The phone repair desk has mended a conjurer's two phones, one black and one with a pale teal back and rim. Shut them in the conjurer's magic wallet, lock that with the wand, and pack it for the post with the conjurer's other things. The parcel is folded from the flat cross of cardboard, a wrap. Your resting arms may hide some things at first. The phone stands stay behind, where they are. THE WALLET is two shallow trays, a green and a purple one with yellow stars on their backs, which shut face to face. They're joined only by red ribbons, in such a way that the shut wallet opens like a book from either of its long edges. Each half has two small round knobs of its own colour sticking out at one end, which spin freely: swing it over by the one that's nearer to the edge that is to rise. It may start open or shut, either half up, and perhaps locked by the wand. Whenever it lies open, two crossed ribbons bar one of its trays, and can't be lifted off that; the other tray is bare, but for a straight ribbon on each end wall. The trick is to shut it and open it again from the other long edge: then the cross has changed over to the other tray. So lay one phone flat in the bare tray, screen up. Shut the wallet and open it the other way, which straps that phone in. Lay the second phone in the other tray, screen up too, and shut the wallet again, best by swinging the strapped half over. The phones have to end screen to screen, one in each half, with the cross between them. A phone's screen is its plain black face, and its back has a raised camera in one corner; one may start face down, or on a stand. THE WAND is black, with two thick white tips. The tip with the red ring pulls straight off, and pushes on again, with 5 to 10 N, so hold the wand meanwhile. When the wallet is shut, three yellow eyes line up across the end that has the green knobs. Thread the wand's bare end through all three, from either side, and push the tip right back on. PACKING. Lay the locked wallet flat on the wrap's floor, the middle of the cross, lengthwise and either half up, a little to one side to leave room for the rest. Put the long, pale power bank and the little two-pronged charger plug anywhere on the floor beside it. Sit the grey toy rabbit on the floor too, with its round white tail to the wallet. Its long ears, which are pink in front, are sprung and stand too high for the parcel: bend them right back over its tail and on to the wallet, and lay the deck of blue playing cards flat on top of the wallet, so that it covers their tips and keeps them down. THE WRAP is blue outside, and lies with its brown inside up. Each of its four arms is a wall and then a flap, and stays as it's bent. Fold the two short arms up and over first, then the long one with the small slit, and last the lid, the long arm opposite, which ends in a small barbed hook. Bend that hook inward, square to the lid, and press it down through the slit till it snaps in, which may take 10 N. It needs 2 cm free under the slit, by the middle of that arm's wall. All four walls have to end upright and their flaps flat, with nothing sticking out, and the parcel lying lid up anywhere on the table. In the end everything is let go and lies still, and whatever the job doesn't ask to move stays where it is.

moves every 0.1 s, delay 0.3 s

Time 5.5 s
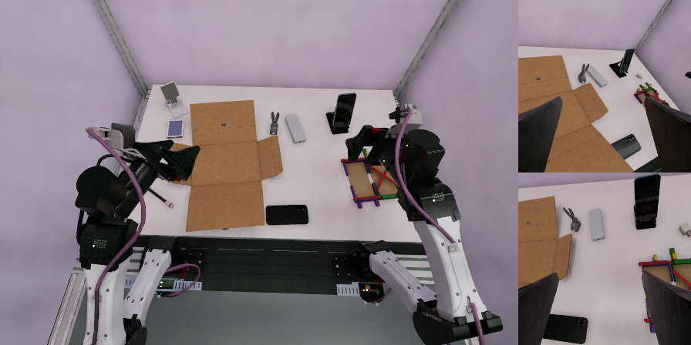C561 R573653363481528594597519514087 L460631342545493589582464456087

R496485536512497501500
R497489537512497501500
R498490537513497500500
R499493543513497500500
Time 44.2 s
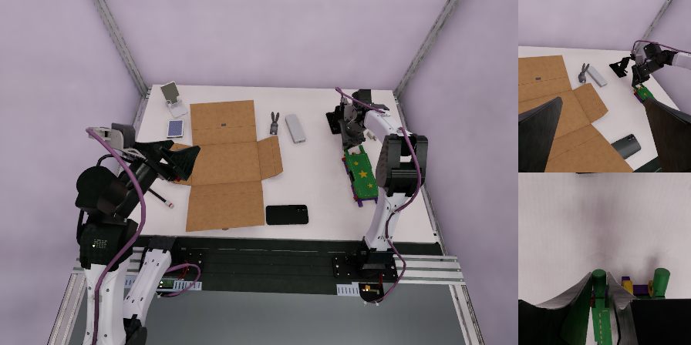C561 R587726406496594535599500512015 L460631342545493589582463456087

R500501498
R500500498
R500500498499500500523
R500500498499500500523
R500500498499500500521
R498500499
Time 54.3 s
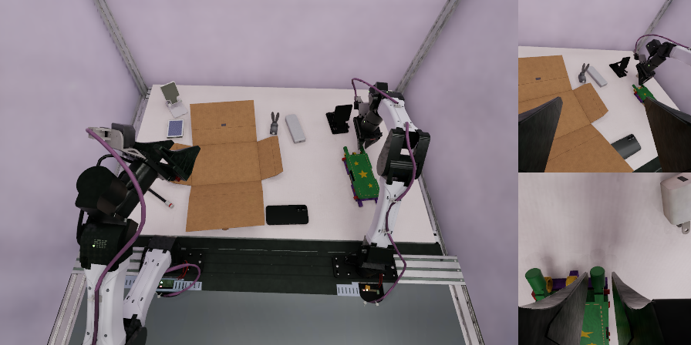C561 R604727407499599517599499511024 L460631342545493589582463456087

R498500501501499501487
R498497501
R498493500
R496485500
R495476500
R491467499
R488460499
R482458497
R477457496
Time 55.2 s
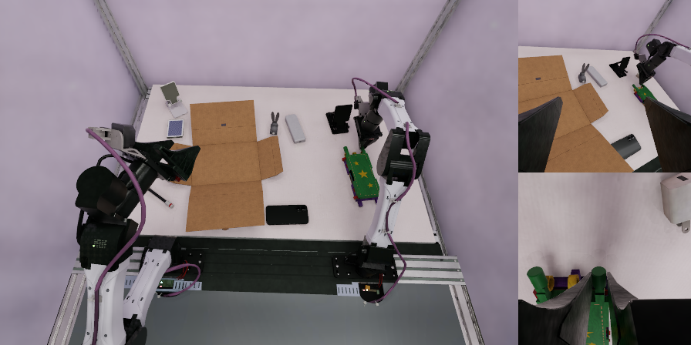C561 R604726407499599517599499511015 L460631342545493589582463456087

R469459494
R463459493
R456465491
R451470489
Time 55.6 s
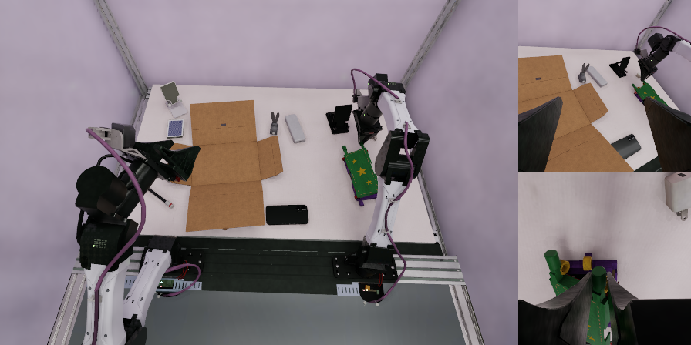C561 R600717407498599517599500513015 L460631342545493589582463456087

R449481489501503501490
R446491489500504503490
R450504490500504502490
R456515492501504502490
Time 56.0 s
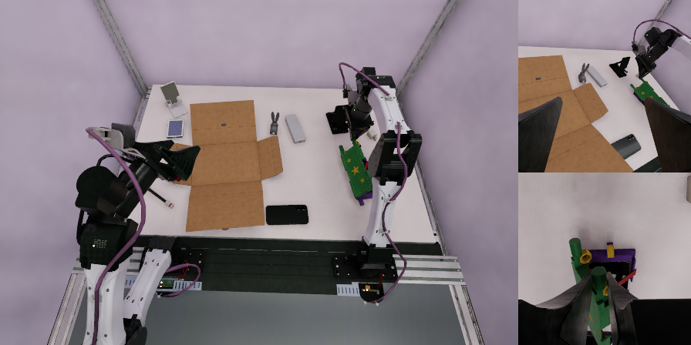C561 R589711406500599517599498515015 L460631342545493589582463456087

R465523493501504501490
R475526495502504500490
R486515497502504500490
R493511499503504499490
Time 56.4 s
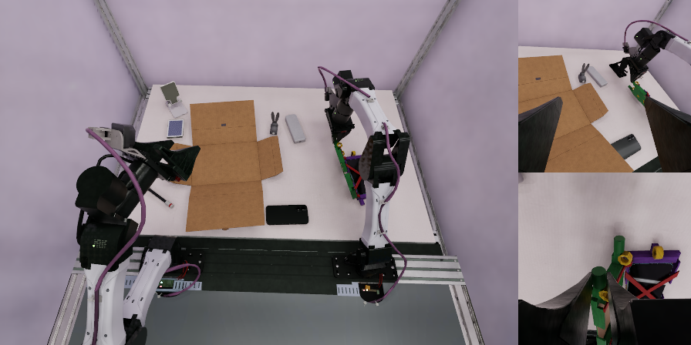C561 R572714404497599516599501516015 L460631342545493589582463456087

R496508499503504499490
R496506498502503499490
R499505498502503498490
R499503498501502498490
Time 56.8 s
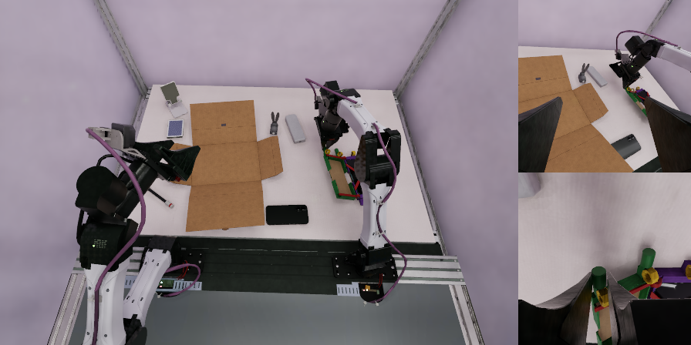C561 R566722403496599516599501515015 L460631342545493589582463456087

R499504498
R499505498
R499506498
R499507498501502498490
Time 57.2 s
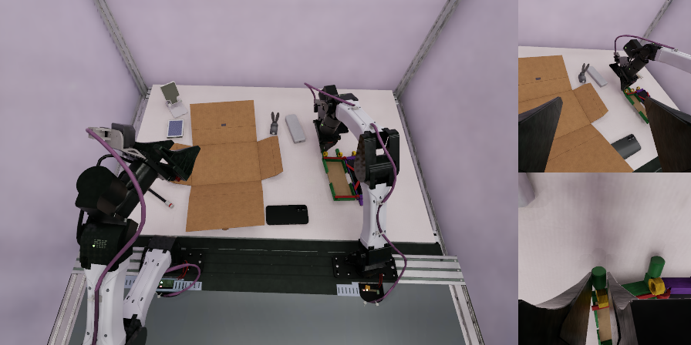C561 R566727403496599516599502514015 L460631342545493589582463456087

R500507499501502498490
R500507499501502498490
R501506500501503499490
R501504500501503499490
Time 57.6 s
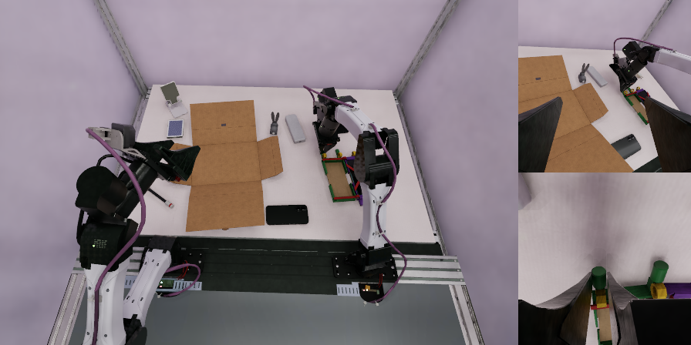C561 R565729403496599517599501514015 L460631342545493589582463456087

R500502500
hold
hold
hold
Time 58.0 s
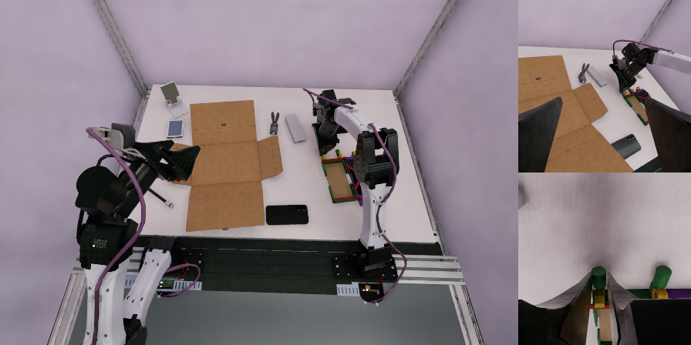C561 R565731403496599517599501514015 L460631342545493589582463456087

R500500500501502499523 L504502505499502502500
R500500500501502499523 L508505509497504503500
R500494500501502499521 L517512519495508507500
R500487500 L523517528493510510500
R500486501 L519514525495508510500
R502474500 L520513524497508511500
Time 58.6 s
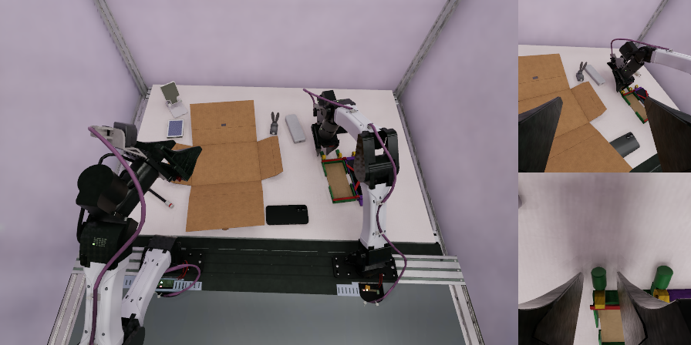C561 R566732402497599517599501512035 L462632343548495588581463454087

R504462500502500499500 L522509521499509511500
R505456502503501500500 L523506518501510511500
R511448499506502500506 L528508518501511511500
R517442495508503501506 L529510518501511511500
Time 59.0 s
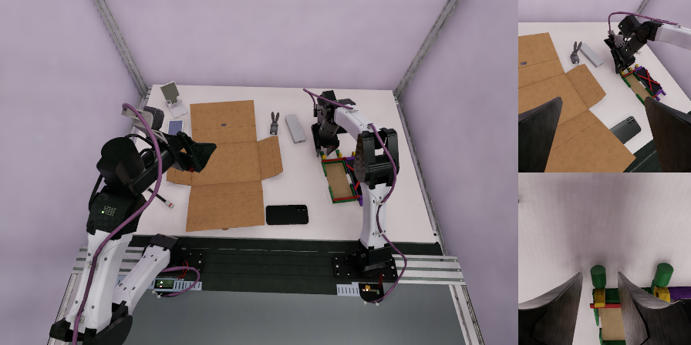C561 R566732402497599516599501511036 L468640350556509582579464450087

R520437492510503501505 L529509515502512511500
R526436489512504501508 L530508513503512510500
R529442483512504501508 L529508512504512510500
R530449479511504500506 L531508509504513509500
